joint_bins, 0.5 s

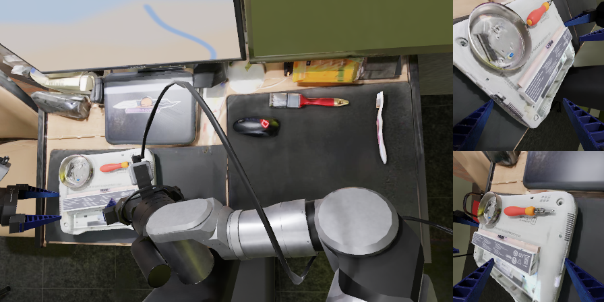R joints -61 -37 93 -117 -15 40 19, 238 109 84, 26 66 -70, 27 -75 -61, 103. L joints 5 59 0 -82 105 85 136, 206 320 87, -1 -73 -69, -45 -61 65, 103. Camera 298 -205 710, 7 14 -99, 1 -99 -14

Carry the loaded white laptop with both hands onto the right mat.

136 104 130 114 137 120 126 254 132 120 126 100 117 118 107 255
